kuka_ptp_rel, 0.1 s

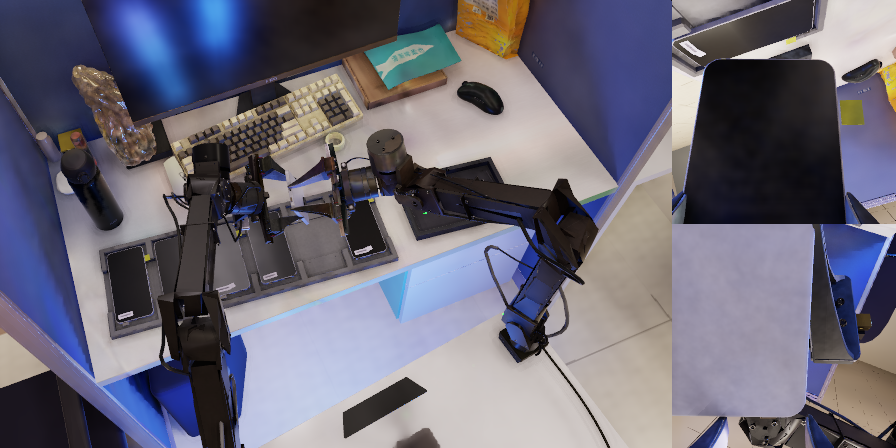R joints 24 88 59 17 -41 150, 362 -8 258, 37 91 -19, -89 30 -33, 39. L joints -22 124 114 -52 50 -99, 406 -24 183, -7 -84 -54, 90 -29 32, 76. Camera -226 225 1209, 45 -24 -86, -48 -88 -1

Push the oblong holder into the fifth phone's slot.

R: PTP_REL {A1 0.17, A2 -0.05, A3 0.22, A4 0.29, A5 -0.27, A6 0.36}
R: GRIP(40.2)
L: GRIP(61.9)
